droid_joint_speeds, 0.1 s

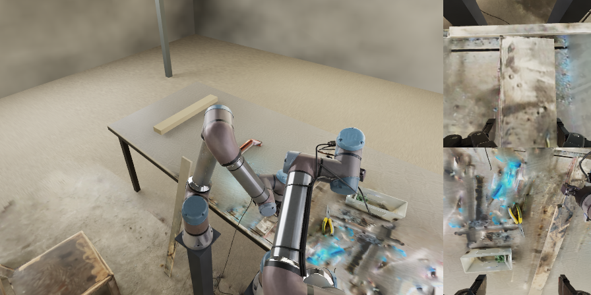R joints -71 -53 -113 -77 81 16, 373 -261 477, 49 0 -87, -2 100 -1, 87. L joints 39 -75 133 -144 -94 -44, 342 -29 31, -8 1 -100, 11 99 0, 72. Camera -516 -347 1220, 62 48 -62, 61 -79 0

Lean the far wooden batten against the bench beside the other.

[0.00, 0.00, 0.00, 0.00, 0.00, 0.00, 0.00, 0.00, 0.01, 0.00, -0.01, 0.00, 0.00, 0.63]
